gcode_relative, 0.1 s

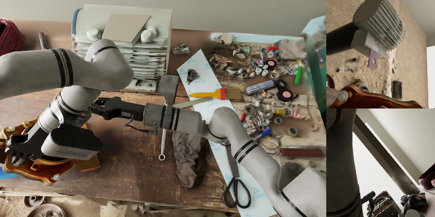R 367 237 222, 8 99 8, 81 -2 -59, 18. L 226 375 186, -43 68 -59, -12 61 79, 11. Camera 127 33 648, 49 5 -87, 9 -100 0

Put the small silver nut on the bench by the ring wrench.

T1 G91 G1 X0.0 Y0.0 Z0.0 A0.0 B0.0 C0.0 S0.0
T2 G91 G1 X-0.5 Y0.0 Z-0.1 A0.0 B0.0 C0.0 S0.0
